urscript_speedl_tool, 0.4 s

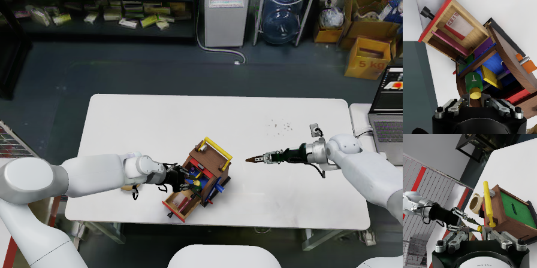R 142 1053 447, -92 40 6, 38 82 43, 24. L -39 1179 410, 62 78 11, -5 -11 99, 21. Camera 1338, -2 89 46, 100 2 0

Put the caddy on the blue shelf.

speedl(in_tool([0.000, 0.000, 0.000, 0.00, 0.00, 0.00]), a=5) # right
rq_move(183) # right
speedl(in_tool([-0.009, 0.020, 0.027, 0.00, 0.00, 0.00]), a=5) # left
rq_move(255) # left
